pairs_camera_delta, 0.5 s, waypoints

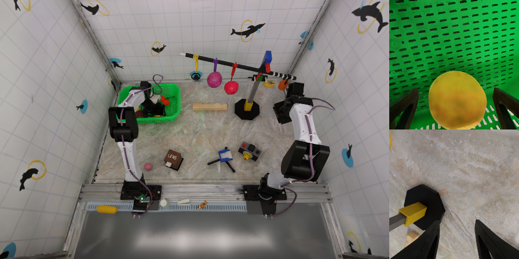R 426 -73 921, 15 10 98, 30 95 -14, 37. L -221 -88 1107, 26 38 89, 96 -2 -27, 80. Camera 945, -4 -50 -87

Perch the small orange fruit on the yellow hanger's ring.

R: position x=+0 y=+0 z=+0 rotation rx=-0.1 ry=-0.2 rz=+0.1 grip=-1 | L: position x=+1 y=+3 z=+3 rotation rx=+0.3 ry=+0.3 rz=-0.3 grip=-5
